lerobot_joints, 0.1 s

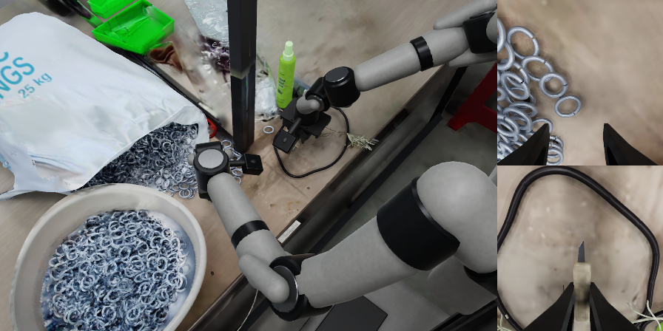R joints -39 32 -67 -91 -24 44 -61, 432 -108 51, 1 -1 -100, 100 10 1, 11. L joints -23 24 -31 -81 -59 -16 -81, 496 140 51, -1 0 -100, -77 63 1, 41. Camera 98 488 1019, 34 -40 -85, -76 -65 0
{"right_j1.pos": -38.5, "right_j2.pos": 31.8, "right_j3.pos": -66.9, "right_j4.pos": -91.4, "right_j5.pos": -24.3, "right_j6.pos": 44.0, "right_j7.pos": -60.7, "right_grip.pos": 12, "left_j1.pos": -22.8, "left_j2.pos": 24.1, "left_j3.pos": -31.1, "left_j4.pos": -80.8, "left_j5.pos": -59.1, "left_j6.pos": -15.7, "left_j7.pos": -80.6, "left_grip.pos": 46}

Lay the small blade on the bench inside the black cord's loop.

{"right_j1.pos": -34.9, "right_j2.pos": 29.1, "right_j3.pos": -65.4, "right_j4.pos": -86.2, "right_j5.pos": -25.0, "right_j6.pos": 43.1, "right_j7.pos": -58.4, "right_grip.pos": 4, "left_j1.pos": -24.7, "left_j2.pos": 22.4, "left_j3.pos": -31.8, "left_j4.pos": -77.0, "left_j5.pos": -59.1, "left_j6.pos": -16.9, "left_j7.pos": -78.9, "left_grip.pos": 47}
